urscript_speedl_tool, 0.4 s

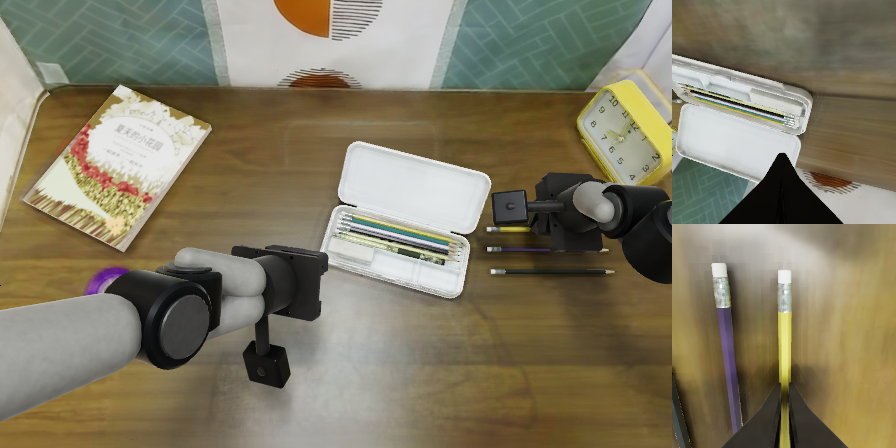R 309 648 283, -10 98 16, -1 -16 99, 4. L -17 562 188, 39 81 44, -92 31 25, 0. Camera 664, 2 92 40, 100 -3 0

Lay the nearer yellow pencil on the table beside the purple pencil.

speedl(in_tool([-0.001, 0.000, 0.000, 0.01, -0.01, 0.00]), a=5) # right
rq_move(198) # right
speedl(in_tool([0.000, 0.000, 0.000, 0.00, 0.00, 0.00]), a=5) # left
rq_move(255) # left
